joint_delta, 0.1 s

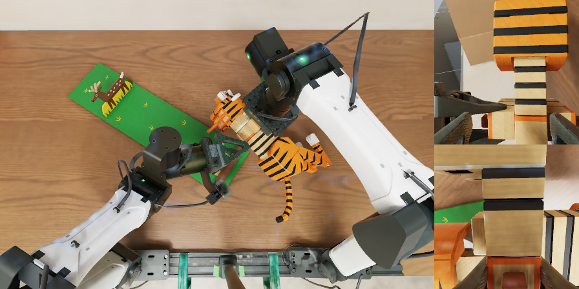R joints 30 105 100 -77 -5 75, 318 -67 209, 9 14 -99, -73 -67 -16, 31. L joints -30 75 28 30 43 108, 251 -21 204, 28 -93 -23, 3 25 -97, 59. Camera 65 33 784, 33 -1 -95, -1 -100 0

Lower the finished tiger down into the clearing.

R514482486506539488469 L467551505531445475501
